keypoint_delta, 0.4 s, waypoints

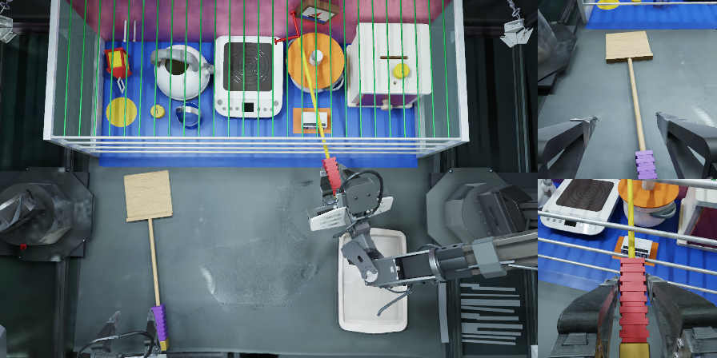R 133 727 85, -24 48 84, 97 2 26, 23. L -246 744 -195, -5 58 82, 100 3 4, 53. Camera 853, 2 100 9, 100 -2 0

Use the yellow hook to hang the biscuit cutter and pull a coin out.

R503498501524504504480504492 L496495499509502497499502499
